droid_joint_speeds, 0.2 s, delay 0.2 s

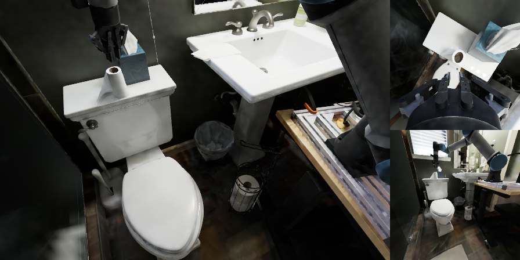R joints -217 -46 54 -107 -91 6, 735 -392 985, 12 -12 -99, -68 -73 0, 24. Camera 565 273 1275, -11 -68 -72, -99 16 0

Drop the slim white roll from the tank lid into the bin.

[-0.02, 0.12, -0.15, 0.02, 0.00, -0.02, 0.00]
